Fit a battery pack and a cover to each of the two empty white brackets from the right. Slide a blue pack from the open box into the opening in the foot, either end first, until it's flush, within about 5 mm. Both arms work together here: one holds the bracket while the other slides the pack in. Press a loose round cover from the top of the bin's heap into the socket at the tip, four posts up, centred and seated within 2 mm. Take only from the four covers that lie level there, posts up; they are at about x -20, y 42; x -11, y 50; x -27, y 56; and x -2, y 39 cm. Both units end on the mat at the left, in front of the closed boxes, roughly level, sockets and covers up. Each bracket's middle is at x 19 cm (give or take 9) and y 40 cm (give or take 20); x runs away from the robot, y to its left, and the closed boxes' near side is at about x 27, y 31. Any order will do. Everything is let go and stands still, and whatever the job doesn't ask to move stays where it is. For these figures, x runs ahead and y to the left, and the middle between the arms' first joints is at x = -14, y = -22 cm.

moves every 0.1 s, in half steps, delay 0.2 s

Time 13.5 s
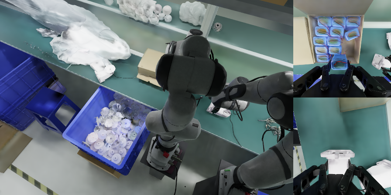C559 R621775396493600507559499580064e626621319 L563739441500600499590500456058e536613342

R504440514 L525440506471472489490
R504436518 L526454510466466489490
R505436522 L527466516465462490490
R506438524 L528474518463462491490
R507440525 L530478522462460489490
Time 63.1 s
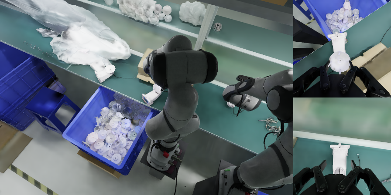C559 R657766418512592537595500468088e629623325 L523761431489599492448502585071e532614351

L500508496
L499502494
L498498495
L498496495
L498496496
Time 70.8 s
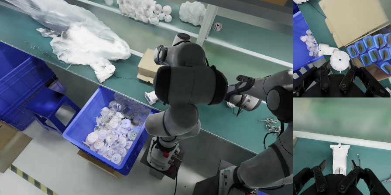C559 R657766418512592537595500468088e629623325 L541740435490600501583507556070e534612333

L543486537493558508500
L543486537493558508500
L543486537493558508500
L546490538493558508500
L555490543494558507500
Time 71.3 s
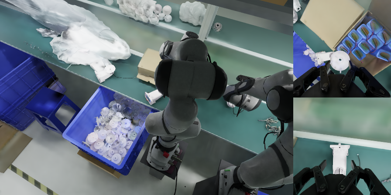C559 R657766418512592537595500468088e629623325 L546740439485599503595513528070e535612338

L566492549496560506500
L576496551495560504500
L579498552495560504500
L579502552495560502500
L573510550495560502500
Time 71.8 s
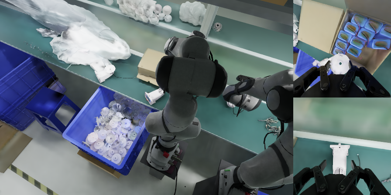C559 R657766418512592537595500468088e629623325 L550739443479598505598521495070e536613341

L562514544494558505500
L543510536495542502500
L536514530497530499500
L529516526497522499500
L528518523499518498500
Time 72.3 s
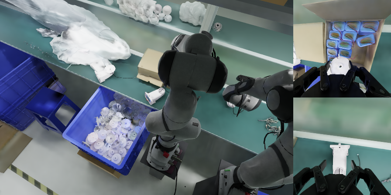C559 R657766418512592537595500468088e629623325 L558741449477597510590525465070e538614347

L527520521497516499500
L527522521497514497500
L526524519497514497500
L523520518497514499500
L518504520497512499500
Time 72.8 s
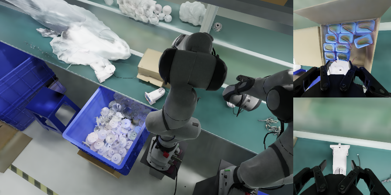C559 R657766418512592537595500468088e629623325 L561745450478597511587524458070e539614350

L515492519500508500500
L513484518500508500500
L513482518502506499500
L512482517
L511482515
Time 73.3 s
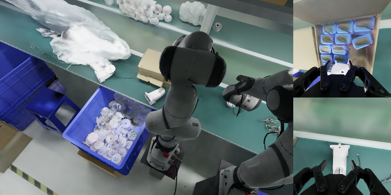C559 R657766418512592537595500468088e629623325 L562748451478597511586524455070e539615353

L510484513
L505490506
L501496502
L498500496
L496500495
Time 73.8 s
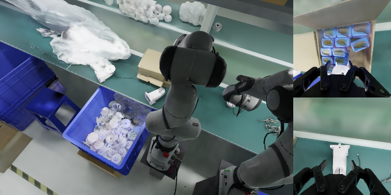C559 R657766418512592537595500468088e629623325 L564746453479597513585525453070e539615353

L496500495
L498500495
L499500494
L502500495
hold
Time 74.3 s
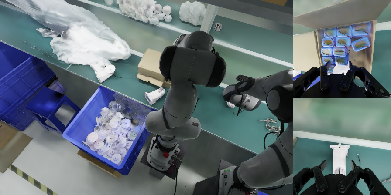C559 R657766418512592537595500468088e629623325 L563746453479597512585525453070e539615353

hold
hold
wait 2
L498480501494498507500
L497464499490494511500
L505442496483490521505
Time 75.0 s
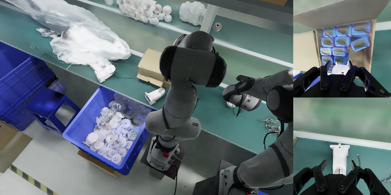C559 R657766418512592537595500468088e629623325 L563746452478597511585524453070e540615353

L511428491477488528505
L521446484479488527500
L527472483485488520500
L526500484490490516500
L518512487492490512500
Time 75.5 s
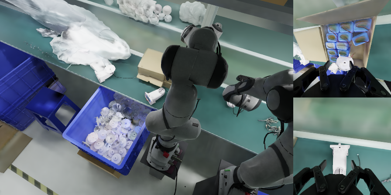C559 R657766418512592537595500468088e629623325 L564734449464593497583531454075e541616354

L513514490494490511500
L510510493496490511500
L510506493496492511500
L512504492498492510500
L510504498499494507500
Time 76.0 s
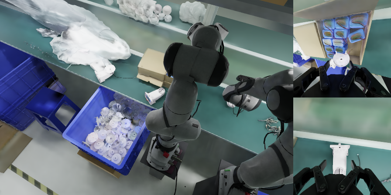C559 R657766418512592537595500468088e629623325 L566735445459591491583532454075e543617357

L508504503502494505500
L502504505502494505500
L501504506503496503500
L501504506503496503500
L501504508503496503500
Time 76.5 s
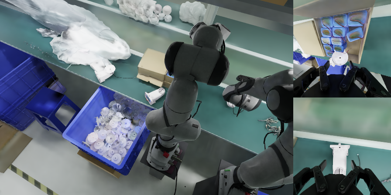C559 R657766418512592537595500468088e629623325 L567735443457590488583533455075e544617359

L501504508
L501504506
L496502506
L494500505
L494498505
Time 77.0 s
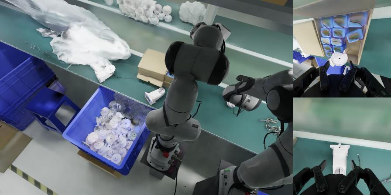C559 R657766418512592537595500468088e629623325 L568735444457590488583534457075e544618360

L495498502
hold
hold
hold
hold
